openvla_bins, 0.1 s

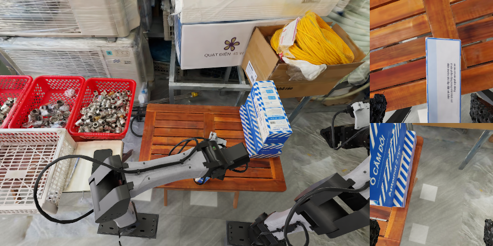R 496 27 690, -8 -13 99, 99 -13 7, 93. L 75 144 754, -1 13 99, 94 33 -3, 76. Camera 867, 2 -53 -85

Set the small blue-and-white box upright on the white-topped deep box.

128 128 128 128 128 128 254 128 128 128 129 128 128 204
